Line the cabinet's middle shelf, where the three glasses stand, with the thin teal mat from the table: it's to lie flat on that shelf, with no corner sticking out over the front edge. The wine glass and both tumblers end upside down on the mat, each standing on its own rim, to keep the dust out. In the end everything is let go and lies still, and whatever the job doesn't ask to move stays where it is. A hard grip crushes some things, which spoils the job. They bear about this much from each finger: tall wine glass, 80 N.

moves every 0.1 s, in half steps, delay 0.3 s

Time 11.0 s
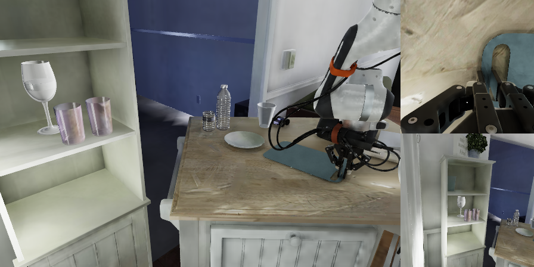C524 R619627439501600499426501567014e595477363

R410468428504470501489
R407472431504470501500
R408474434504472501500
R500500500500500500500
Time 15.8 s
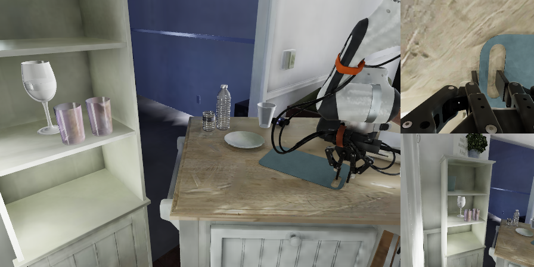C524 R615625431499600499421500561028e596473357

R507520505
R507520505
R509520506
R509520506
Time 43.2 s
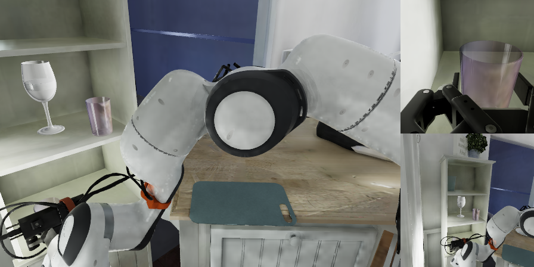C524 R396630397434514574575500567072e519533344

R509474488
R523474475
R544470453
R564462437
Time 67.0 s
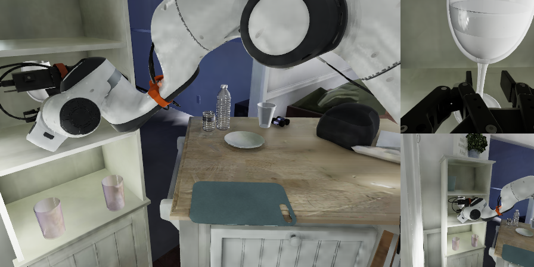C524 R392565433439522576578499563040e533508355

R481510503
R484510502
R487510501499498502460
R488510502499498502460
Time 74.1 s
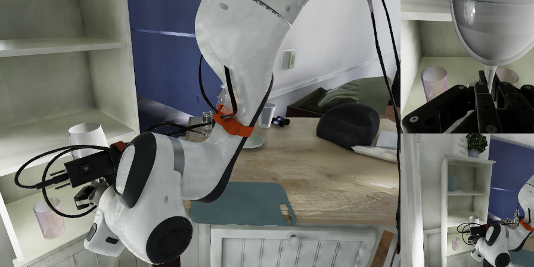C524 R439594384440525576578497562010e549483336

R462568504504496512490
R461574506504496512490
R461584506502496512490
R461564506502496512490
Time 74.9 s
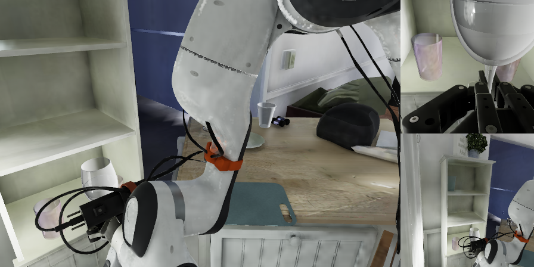C524 R440616385440526576578497562010e537495339

R410528570500496511490
R412520564501496509490
R409514572499496508490
R409514574500496506490
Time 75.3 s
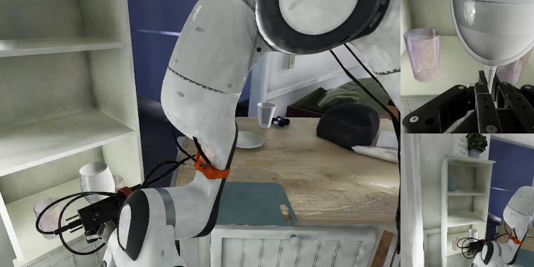C524 R435622391440523577578497562010e532502342

R417512562500494504490
R422512557503494503490
R426514552503494503490
R427514549503494503490
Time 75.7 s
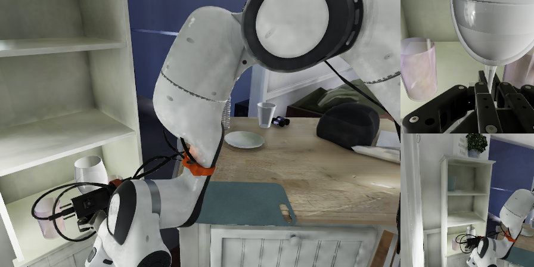C524 R427622401440523577579499561010e529507345

R430514547503494503490
R441512535504494501490
R448514529504494501490
R452516524504494501490
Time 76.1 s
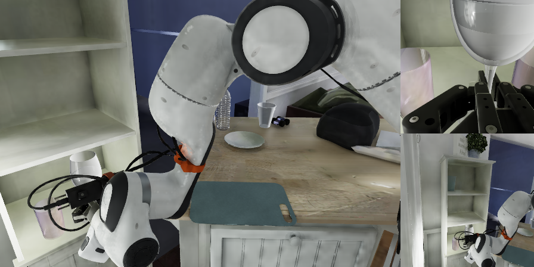C524 R421622408440523577579500561010e528512348

R458522520503494503490
R461526517503494503490
R467528513504492501490
R468528509502492501490
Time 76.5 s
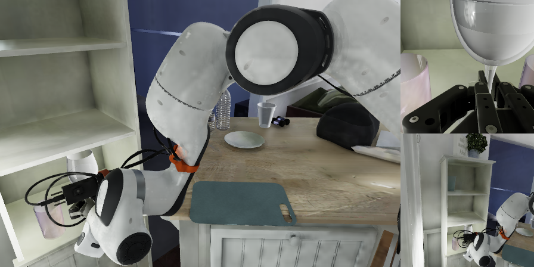C524 R417623411441523577579500561010e527515350

R472524506501494503490
R472522506503494503490
R473524504503494503490
R473522504503494503490
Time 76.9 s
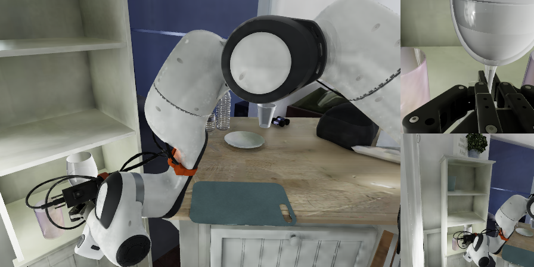C524 R417626412440523577579499561010e526518350

R473516504503494503490
R472510506502494505490
R472506506504494506490
R472506506504494506490
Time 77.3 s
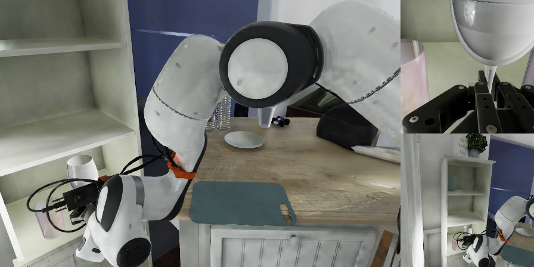C524 R417629412441524577579499561010e525519351

R473506504504494506490
R476506506502496505490
R483504504
R488502502
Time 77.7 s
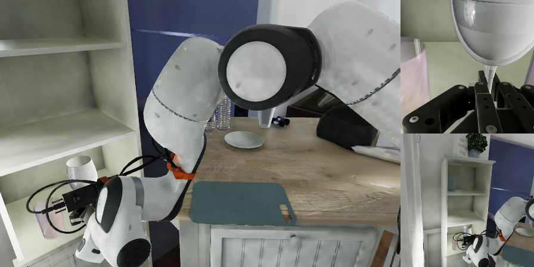C524 R416629412440523576578499562010e525520351

R494500498
R498498495
R500498494
R502498494
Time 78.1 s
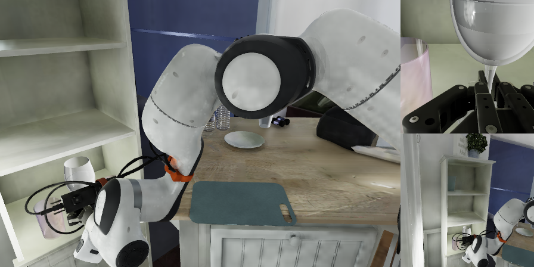C524 R413630413438521576578499563010e524523351

R503498497
R504498500
R506500502
R506500502
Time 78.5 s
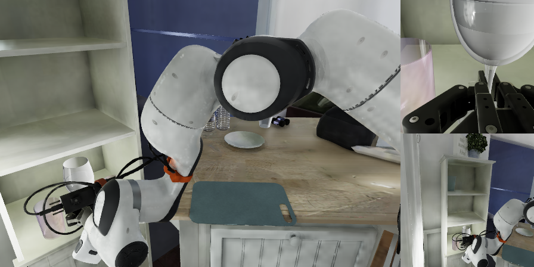C524 R413630413438521576577500563010e524523351

R504500500
R504500500
R503498499
R503504499
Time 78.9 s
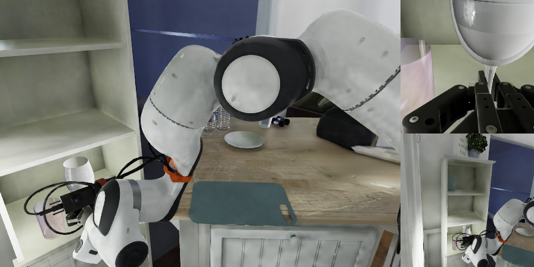C524 R413630413438521576577500563010e524523351

R503508499
R503514499
R503518499
R503518499
R503518499
R503518497
R503518499
R503518499
R500500500
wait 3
R500500500500500500530
R500500500500500500530
R500500500500500500529
R497496501500500500520
R497490501500500500511
R495490502
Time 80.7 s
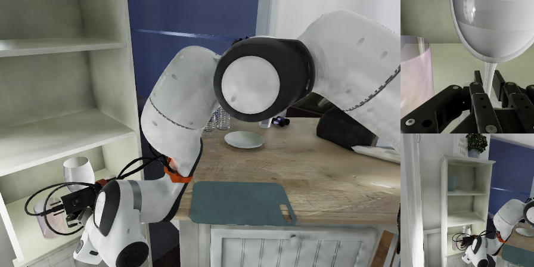C524 R413631413438521576577500563025e524524351

R495490502
R497490501
R499492502
R500496500
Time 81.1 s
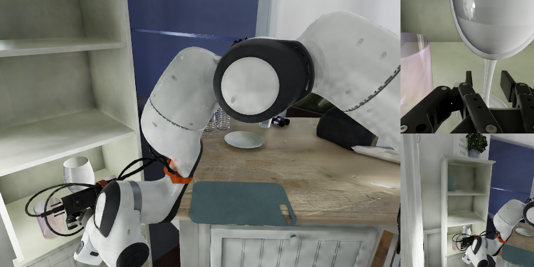C524 R413631413438521576577500563040e524524351

hold
hold
hold
hold
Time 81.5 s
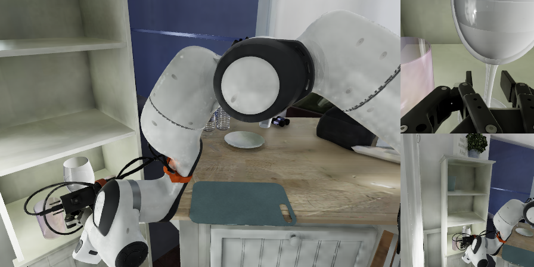C524 R412630413438521576577500563040e524524351

R504500501
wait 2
R516494487
R526488472
R543480450
R557470432
R561466427
R569462424502504507500
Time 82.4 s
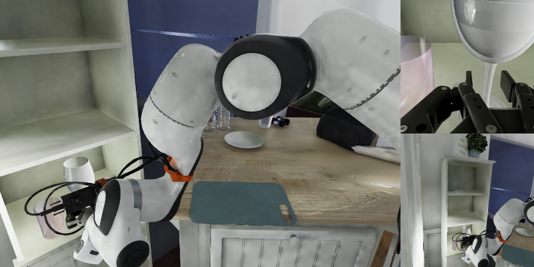C524 R414630412438522575577500564040e524522350

R573460424501504509500
R578460423502504512500
R561466443501504509500
R564468446500508515500
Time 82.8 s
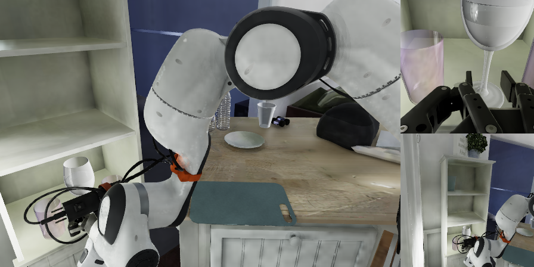C524 R420628402438523575577498564040e526514346

R569468445499512523500
R577468440500516528500
R584472434501520537500
R588472434500522543500
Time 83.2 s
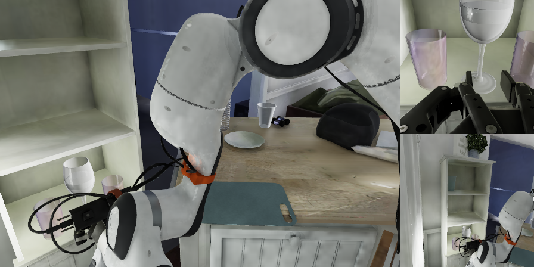C524 R429625393439522576578501563040e528508342

R567476449501518537500
R566478453500518539500
R569478456498520542500
R554482467499516536500
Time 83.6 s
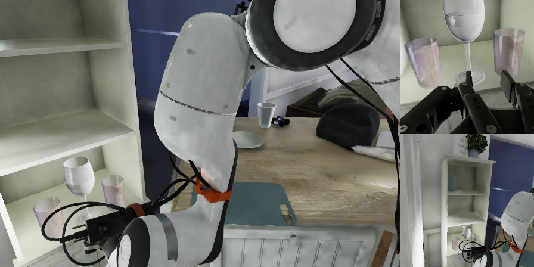C524 R440622384444513582583513555040e529505337

R559488459500518539500
R565490455500522543500
R551494464501518537500
R554496455502518539500
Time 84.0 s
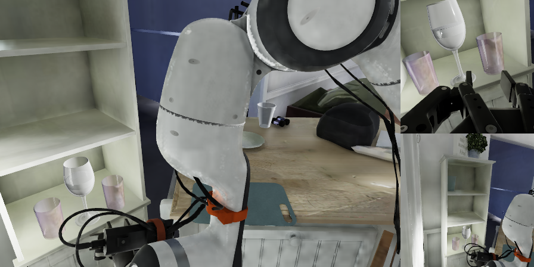C524 R450620379450506586584526547040e528505333

R561494453502520544500
R549494463501516535500
R554496455502518537500
R562494451503520542500
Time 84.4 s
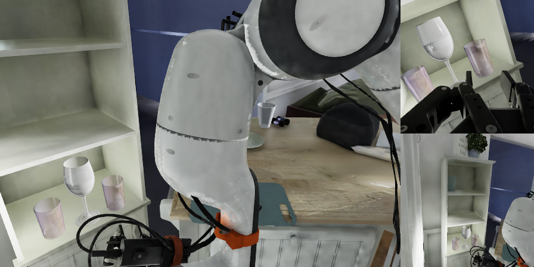C524 R459619373458500591583541538040e526507329

R550494462503518536500
R553496454502518537500
R558496452502522544500
R545496462503518536500
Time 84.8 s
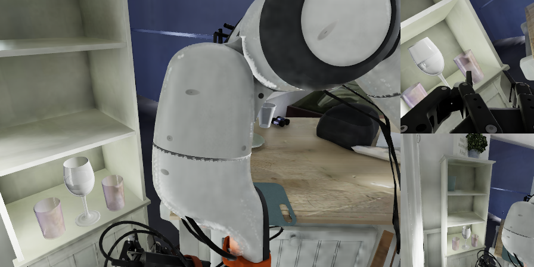C524 R468618368468495594579554530040e525510326

R550498455502520537500
R558496450503522542500
R548498461503518536500
R553496454504520538500
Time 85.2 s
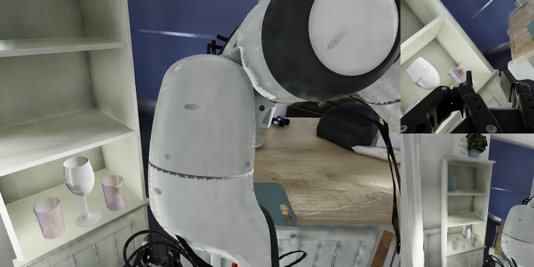C524 R476617362478492597572566522040e524512323

R561496453505522543500
R575496452504528549500
R579496452504528551500
R581496463504528551500
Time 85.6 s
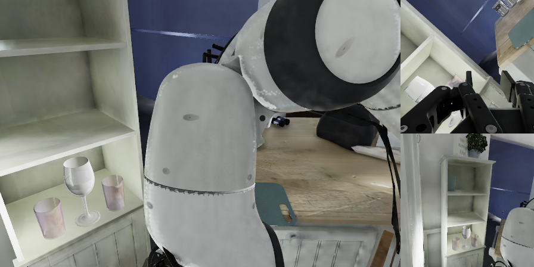C524 R485617357489490599562577515040e523513320

R581496474505528552500
R583498496505530552500
R585498514505530552500
R577498539503528546500
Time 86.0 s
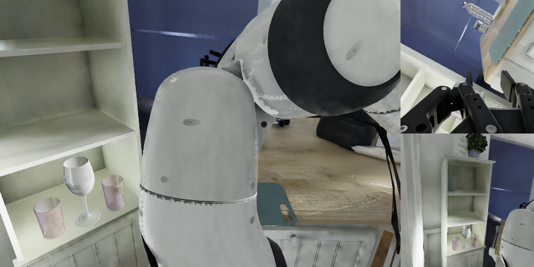C524 R497617351505492600544590505040e523514319

R569500555502524539500
R560498560501520535500
R550494554502516529500
R540492541501512524500
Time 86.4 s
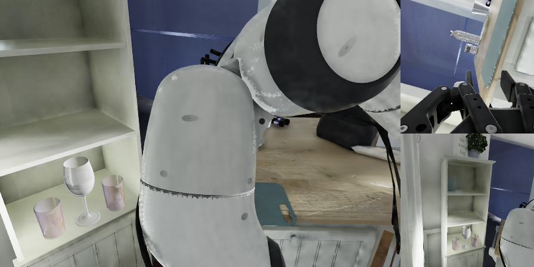C524 R509618353520493598523597502040e523514321

R533492530501508520500
R527492524500506517500
R522492520500506515500
R521492519501506513500
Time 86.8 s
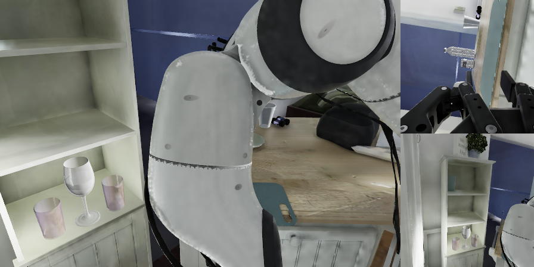C524 R516619361529496596511599500040e524511327

R519492518502506512500
R519492518502506512500
R519494518502506512500
R515492512501504509500
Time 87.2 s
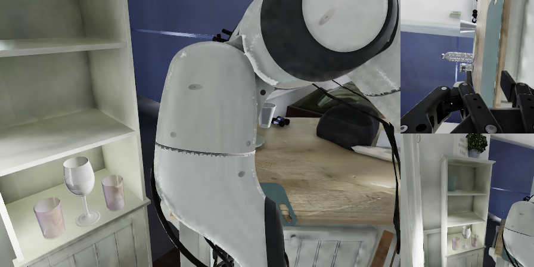C524 R519619364531499595506600500040e525509328

R512492509502504507500
R507492505502502507500
R506492502502502507500
R504492501502502505500
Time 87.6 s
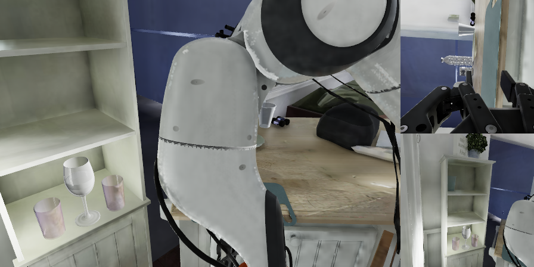C524 R520619366533500595503600499040e526508330

R504492501
R504492501
R504494501
R502496501
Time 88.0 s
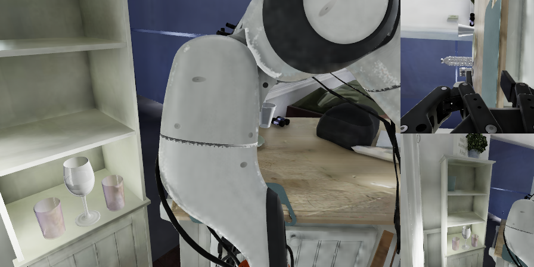C524 R521619366533500594502600499040e526507330

hold
hold
hold
R504510512
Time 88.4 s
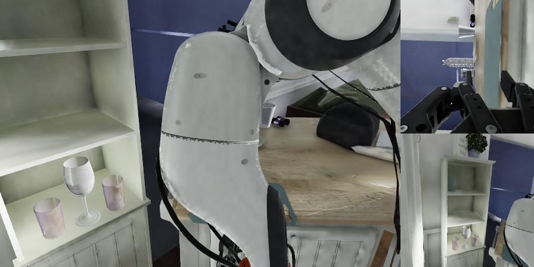C524 R521618366534500594500600500040e527507330

R509520525
R517534545
R519550561
R518552569
R515552570
R514544563
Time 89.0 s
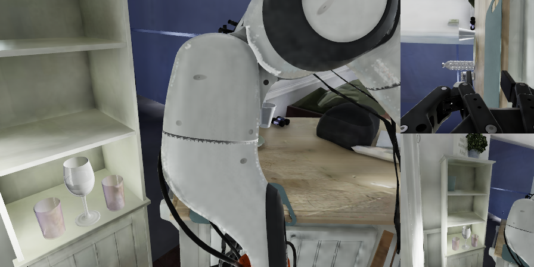C524 R523619370535500594500600500040e527507331

R510534556
R506526550498494499500
R506520545498494499500
R504516545498494499500
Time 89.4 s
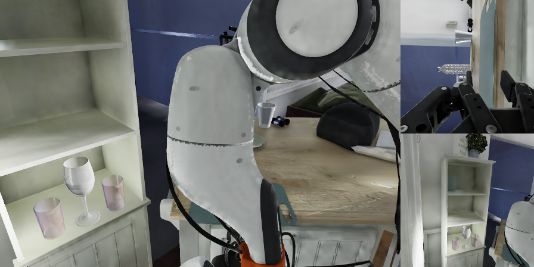C524 R527624380536499593500600501040e526509336

R506514545500492500500
R499512534500492500500
R496510522498492499500
R490510509497494501500
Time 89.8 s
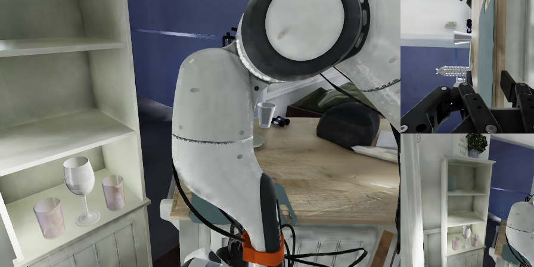C524 R530625387536499593501600501040e526510339

R487508506497494501500
R487508506497494501460
R487508506498494499460
R490506505498494499463
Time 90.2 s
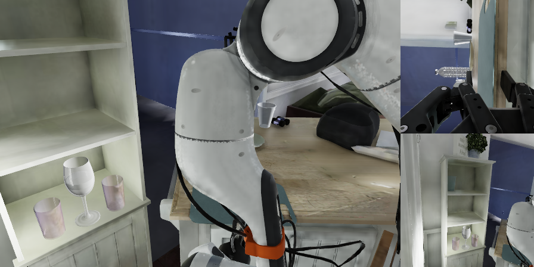C524 R531626389536499593501600501040e527510340

R495504502498496499473
R497504501498498499482
R499502502500500500491
hold
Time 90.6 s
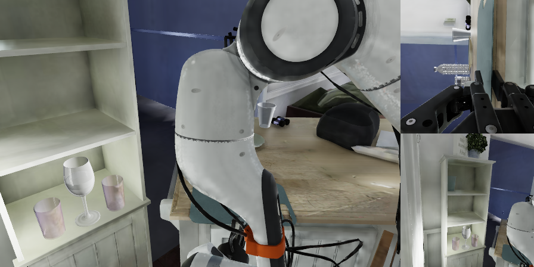C524 R530626390534500594500600500014e527510340

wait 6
R498490499
R498480499
R498460499
R499440497
R501444498
R506454496
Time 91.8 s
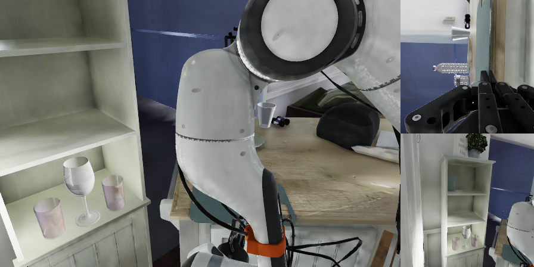C524 R529626390534500594500600500004e527509340

R509468495
R509480493
R509486493
R507488492
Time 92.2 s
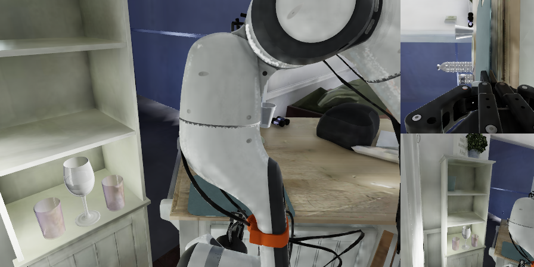C524 R528621391533500594498600501004e529505340

R507488494
R504488495
R503490497
R501494498
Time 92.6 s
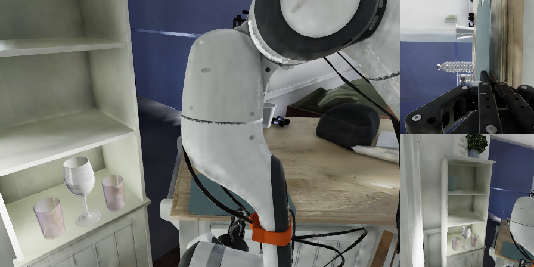C524 R529620391533500594499600500004e530504340

hold
hold
hold
hold
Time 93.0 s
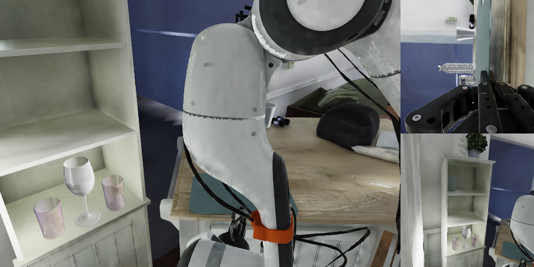C524 R529619390534500594500600500004e531503339

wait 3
R496486494
R493468486
R481436473500498500496
R469406464498494499496
R445388455498484499496
R426382447496474500496
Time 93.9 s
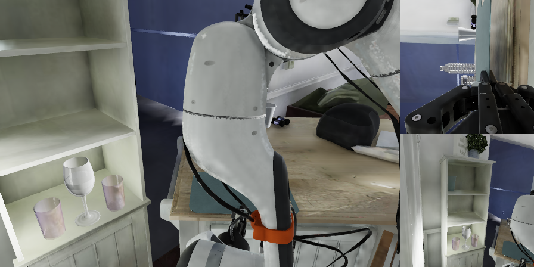C524 R529617389534499594500600501004e532501339

R409386442496464500496
R398394438496458500496
R389402439496452499496
R383408441496448499496
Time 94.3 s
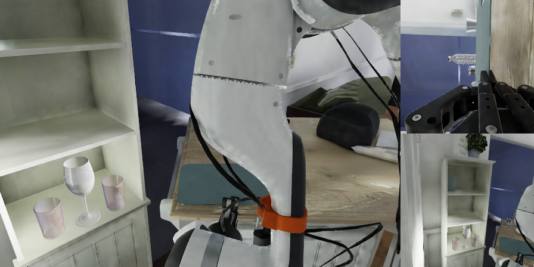C524 R521604383528500596501600500004e538492334

R381414442496448499496
R379418442494448500496
R378418439494446500496
R378416439494446500496
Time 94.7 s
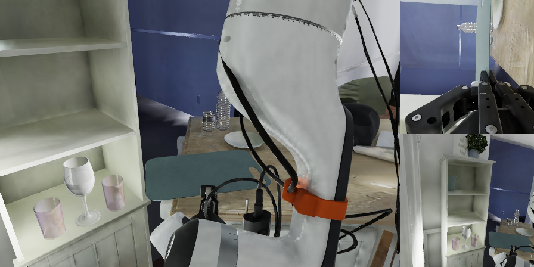C524 R505589373508501600502600499004e549482327

R378416439494446498496
R379416437494446498496
R385428454494452498496
R393440471495460496496
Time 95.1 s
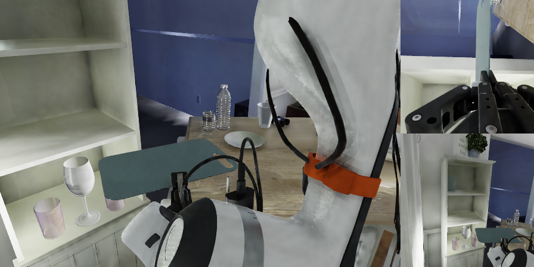C524 R488578365485503599502600497004e559476323

R400452486495466496496
R402470515493474495496
R401482534493478495496
R399490548493482495496
